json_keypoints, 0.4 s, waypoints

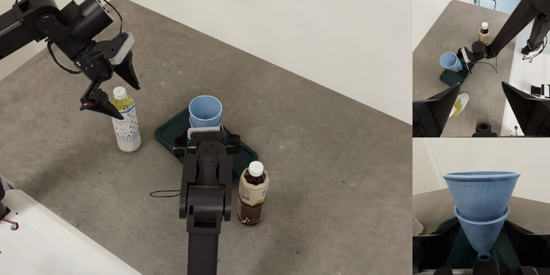R 464 -1 66, 77 60 -20, 61 -79 0, 88. L 280 72 298, 15 -57 -81, -95 -30 3, 88. Camera -186 -447 1019, 52 35 -78, 56 -83 0
{"right": {"points": [371.4, -73.6, 89.4, 431.3, 41.1, 66.2, 497.3, -43.9, 65.8]}, "left": {"points": [262.1, 139.9, 395.3, 228.5, 55.4, 300.1, 331.7, 87.9, 296.3]}}

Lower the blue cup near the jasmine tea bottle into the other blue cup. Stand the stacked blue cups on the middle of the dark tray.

{"right": {"points": [369.7, -73.7, 84.7, 429.2, 40.9, 59.0, 495.5, -44.6, 59.3]}, "left": {"points": [262.1, 140.0, 395.2, 228.4, 55.4, 300.0, 331.9, 88.1, 296.3]}}
